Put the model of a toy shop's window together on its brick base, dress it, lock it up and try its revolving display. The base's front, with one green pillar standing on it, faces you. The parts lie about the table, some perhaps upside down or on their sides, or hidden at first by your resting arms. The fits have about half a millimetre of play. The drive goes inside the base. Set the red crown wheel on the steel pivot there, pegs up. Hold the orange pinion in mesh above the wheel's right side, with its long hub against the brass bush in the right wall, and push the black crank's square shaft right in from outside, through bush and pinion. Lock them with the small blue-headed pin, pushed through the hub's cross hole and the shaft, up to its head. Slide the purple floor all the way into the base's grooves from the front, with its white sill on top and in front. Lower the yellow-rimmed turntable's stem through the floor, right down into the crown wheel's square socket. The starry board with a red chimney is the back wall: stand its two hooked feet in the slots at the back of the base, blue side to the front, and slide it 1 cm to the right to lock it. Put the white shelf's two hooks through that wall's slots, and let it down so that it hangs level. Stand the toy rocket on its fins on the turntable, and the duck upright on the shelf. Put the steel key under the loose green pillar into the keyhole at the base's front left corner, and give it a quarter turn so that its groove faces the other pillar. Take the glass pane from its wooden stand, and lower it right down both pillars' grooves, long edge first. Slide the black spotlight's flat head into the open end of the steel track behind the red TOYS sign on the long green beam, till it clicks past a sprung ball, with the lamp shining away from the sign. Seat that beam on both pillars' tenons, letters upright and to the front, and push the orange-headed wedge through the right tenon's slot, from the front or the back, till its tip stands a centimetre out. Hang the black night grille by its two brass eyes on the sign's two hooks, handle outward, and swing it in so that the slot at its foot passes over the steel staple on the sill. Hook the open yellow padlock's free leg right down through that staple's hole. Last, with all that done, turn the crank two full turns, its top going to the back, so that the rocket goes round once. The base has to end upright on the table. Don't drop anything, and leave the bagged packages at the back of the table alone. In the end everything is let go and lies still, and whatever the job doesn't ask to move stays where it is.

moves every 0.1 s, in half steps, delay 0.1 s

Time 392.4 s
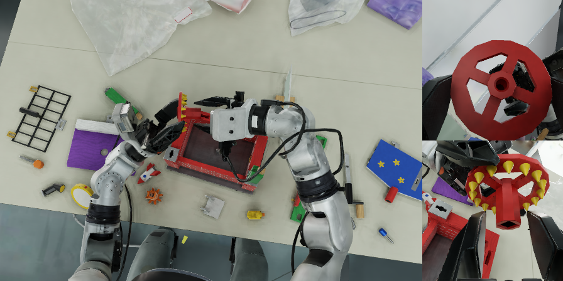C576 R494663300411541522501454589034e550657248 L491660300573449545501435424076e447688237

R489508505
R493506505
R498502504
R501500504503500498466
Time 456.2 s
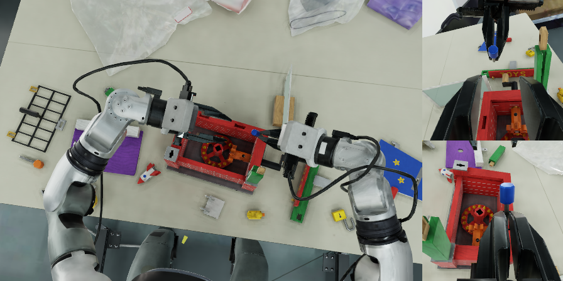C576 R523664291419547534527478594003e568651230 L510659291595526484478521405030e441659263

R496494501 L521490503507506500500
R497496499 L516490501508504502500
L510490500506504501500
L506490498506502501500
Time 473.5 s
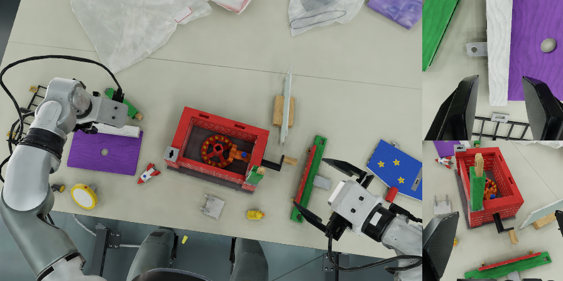C576 R542658269434550556555481581082e572642197 L437699306500600501485501401035e432643262

L493502500
hold
hold
hold
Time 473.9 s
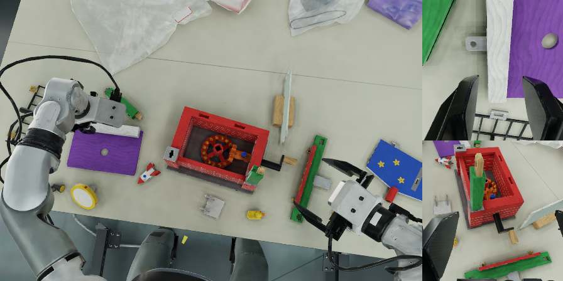C576 R542658269434550556555481581082e572642197 L436699306500600501486501401035e432644262

hold
L498520501500498500509
L498538501500496500509
L499544503500498500506
L502536503
L502526503
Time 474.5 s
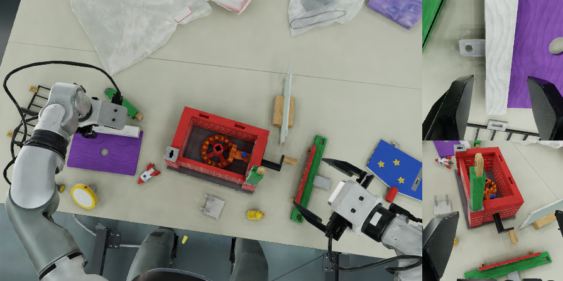C576 R542658269434550556555481581082e572642197 L435705306499600501488501401044e433646262

L502522503
L504514502
L503506501
hold
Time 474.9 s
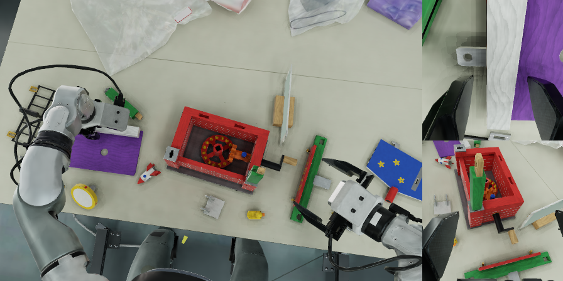C576 R542658269434550556555481581082e572642197 L435709307499600502488502401045e435649263

hold
L502502499499500498460
L502500499499500498460
L500500500500500500469
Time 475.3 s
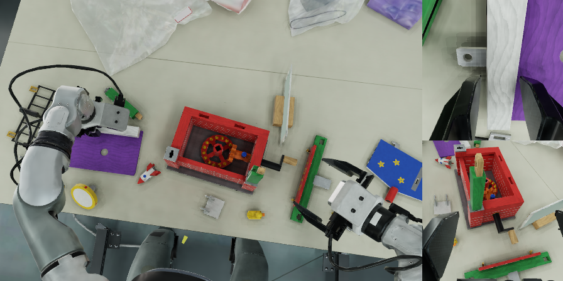C576 R542658269434550556555481581082e572642197 L435709307499600502488501401022e435649263

L502500499500500500479
L502500499500500500479
L503500501500500500479
L501470502
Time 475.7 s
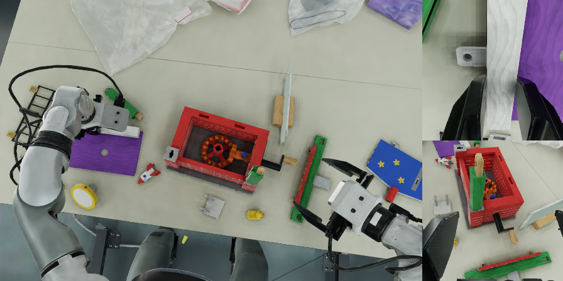C576 R542658269434550556555481581082e572642197 L435709307499600501488501401022e434648263

L501440502
L501448502
L503476501
L503494498
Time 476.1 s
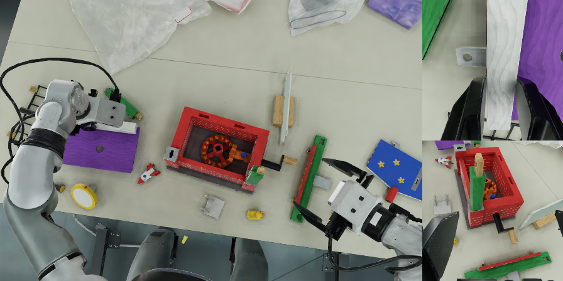C576 R542658269434550556555481581082e572642197 L435702307499600501488501401022e433645262

L503494501
L504496502
L502496503
L502496503
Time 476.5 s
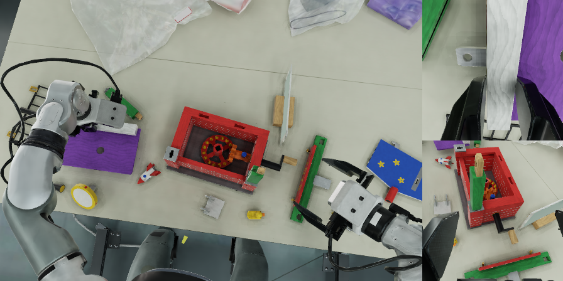C576 R542658269434550556555481581082e572642197 L435702306499600501488501401022e433645262

L502496503
hold
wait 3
R495524486506504513500 L503484498506516501490
R491548472514508527500 L505468494511530502490
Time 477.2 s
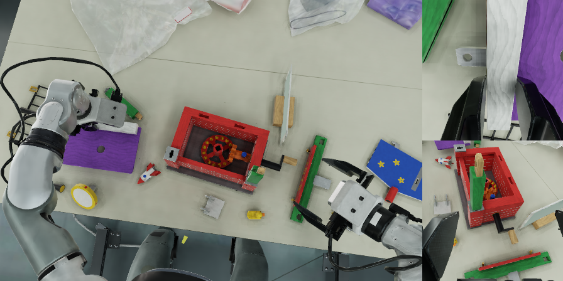C576 R543659268433548557556482581082e571646195 L435701307499600502487502401022e432643261

R485562464522510536500 L512458489516542501490
R480560463524508535500 L520462486516546501490
R478562461524508535500 L523464484516548501490
R477564460523508533500 L525464483516548501490
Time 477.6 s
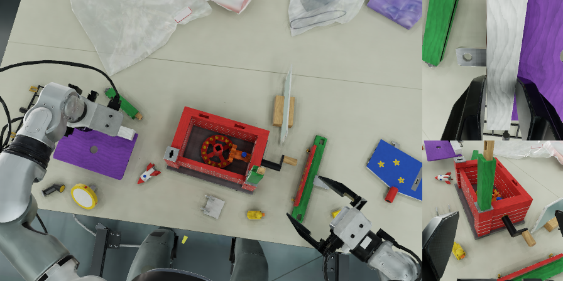C576 R541670262431523569568487572082e563662186 L437693305500599512464511407022e426639256

R479566459523508533500 L526466482516548501490
R479566459523506533500 L530466480517548500490
R478566457522506536500 L531468479517548500490
R477568455522506536500 L533468477516548499490
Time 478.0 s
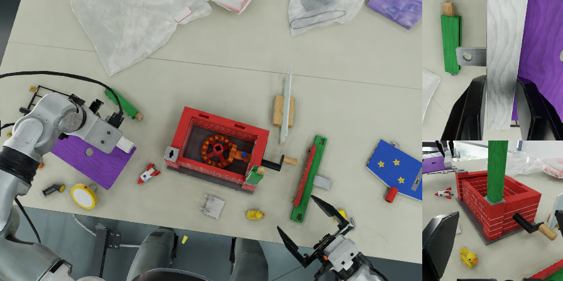C576 R540680257434501575575492566082e552673180 L439688303503598520444518419022e422636252

R481544469516502523500 L536470475516550499490
R484520484507498510500 L535472474516548499490
R488500493 L538474471514548500490
R489496498 L540476470514548500490
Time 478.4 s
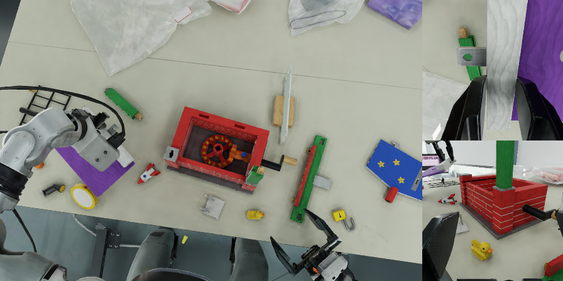C576 R538688252437488577578497563082e544679180 L444682299510596527425526439022e419633247

R491494497 L539478468513550498490
R491496497 L538480467513550498490
R493494497 L541482465513550498490
R496496498 L543482463512548499490
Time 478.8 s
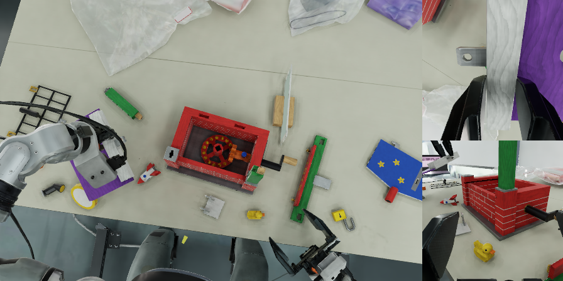C576 R537687252436487576577497564082e544679180 L451678294521593532411531467022e418632243

L542484462512548499490
L542486462512548499490
L541490460510548500490
Re511494498 L542492459510548500490
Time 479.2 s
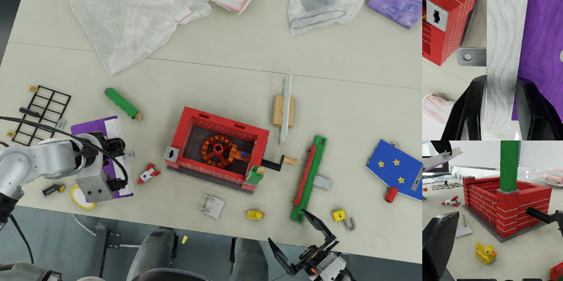C576 R537687252436487576577497564082e544679180 L457675289529590532406533491022e417631240

Re511492498 L541494457508548502490
L541494457508548502490
L541496457507548503490
L543500456507548503490
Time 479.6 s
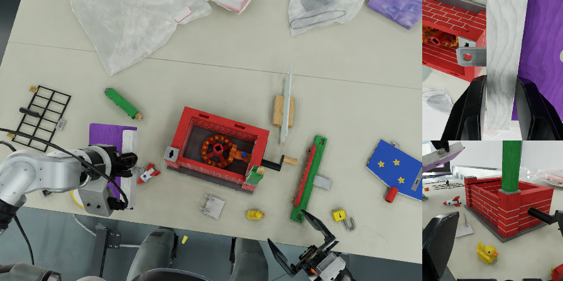C576 R537687252436487575576497565082e545678180 L465673282537588528408532523022e417630240

L542502455506548505490
L540504456506548505490
L540504456506548505490
L538506457505548507490
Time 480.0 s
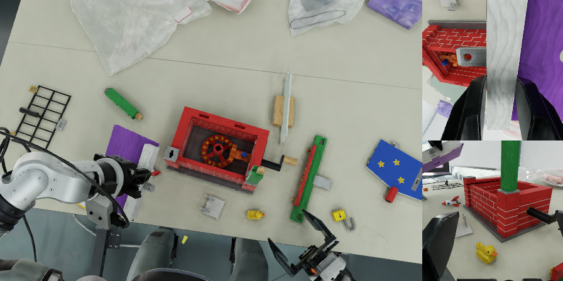C576 R537687252436486576577497564082e545678180 L472672275542588521417528549022e418630243

L540508456505548507490
L537510455503546508490
L536512456504546509490e522516539
L534514457504546509490e525518544
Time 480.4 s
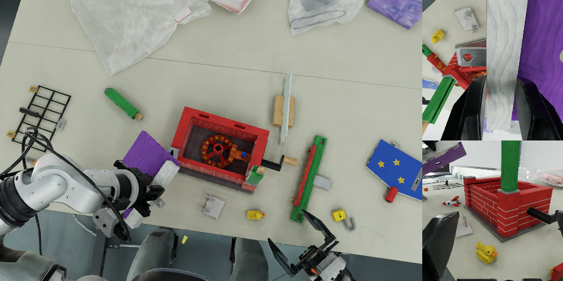C576 R537687252436487576576497564082e545678180 L479673269543590513433522571022e422631249

L533514460504546509490
L533510460505544511490
L532518461503544515490
L527522462501542516490
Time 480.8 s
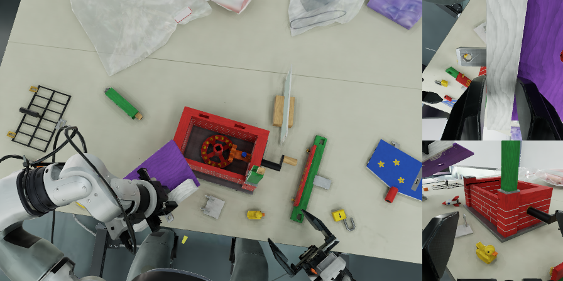C576 R537687252436487576576497564082e545678180 L486674264540591507452515586022e427632256

L523526460500542517490
L522526465502540518490
L522528468504540519490
L520530472505540521490
